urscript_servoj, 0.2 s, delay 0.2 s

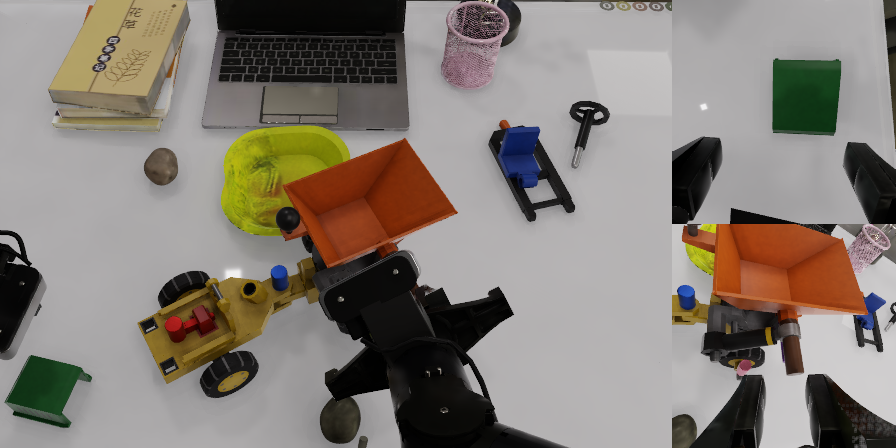R joints 55 78 -47 -64 44 71, 291 -105 166, 78 1 -62, 30 -88 36, 25. L joints 7 99 -65 -9 63 115, 297 298 80, 4 -16 -99, -96 27 -8, 79. Camera 6 -37 726, 56 -1 -83, -1 -100 0
servoj([0.9624, 1.3685, -0.8246, -1.1098, 0.7627, 1.2478]) # right
rq_move(184) # right
servoj([0.1238, 1.7353, -1.1314, -0.1603, 1.1030, 2.0137]) # left
rq_move(31) # left

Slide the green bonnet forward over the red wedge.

rq_move(186) # right
servoj([0.1332, 1.7745, -1.1106, -0.1895, 1.1342, 2.0137]) # left
rq_move(28) # left
